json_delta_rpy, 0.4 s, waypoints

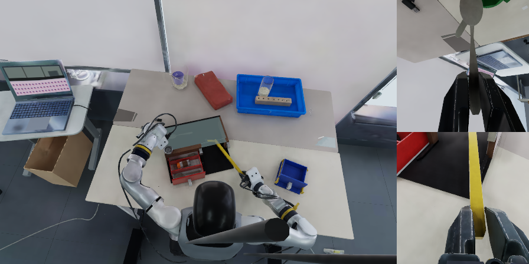R 258 -143 60, 69 54 -48, 62 -79 1, 12. L 379 297 183, 43 48 -76, -79 61 -5, 9. Camera -101 41 1093, 48 2 -88, 7 -100 1

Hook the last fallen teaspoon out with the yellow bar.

{"right": {"position": {"x": 0.9, "y": 1.1, "z": 2.0}, "rotation": {"roll": 0.1, "pitch": -0.5, "yaw": 0.1}, "grip": 0.00}, "left": {"position": {"x": -4.8, "y": 21.5, "z": -2.2}, "rotation": {"roll": 4.1, "pitch": 0.9, "yaw": 1.5}, "grip": 0.00}}
